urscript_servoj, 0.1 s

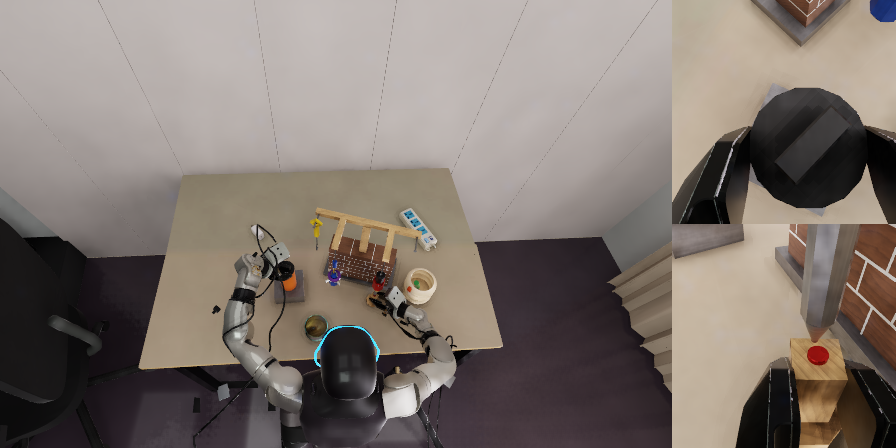R joints -43 -54 67 33 65 -25 40, 346 -109 40, 51 80 -33, 84 -54 0, 22. L joints -84 62 -54 32 -37 39 -69, 375 187 167, 35 -53 -77, -84 -55 0, 56. Camera -128 33 1189, 56 0 -83, 4 -100 3
servoj([-0.7554, -0.9503, 1.1746, 0.5697, 1.1269, -0.4389, 0.6915]) # right
rq_move(187) # right
servoj([-1.4574, 1.0869, -0.9449, 0.5615, -0.6395, 0.6802, -1.2080]) # left
rq_move(81) # left

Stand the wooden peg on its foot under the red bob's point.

servoj([-0.7553, -0.9432, 1.1791, 0.5809, 1.1215, -0.4412, 0.7006]) # right
rq_move(255) # right
servoj([-1.4326, 1.0834, -0.9406, 0.5617, -0.6468, 0.6623, -1.1941]) # left
rq_move(209) # left
